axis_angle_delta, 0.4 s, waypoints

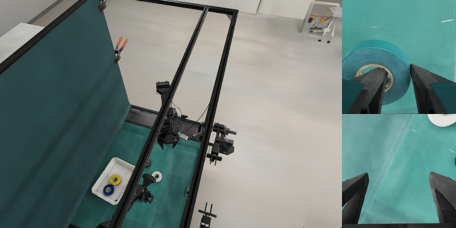R -113 -201 207, -16 38 -91, 89 46 4, 65. L -51 144 82, 0 0 -100, -99 14 0, 22. Camera -314 368 1459, 17 -55 -82, -95 -30 0

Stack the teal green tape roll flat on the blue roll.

right position: 0.0 0.0 0.0; gripper: 6.5
left position: 16.0 1.8 2.8; rotation: 0.51 -0.06 0.86 0.4; gripper: 0.0
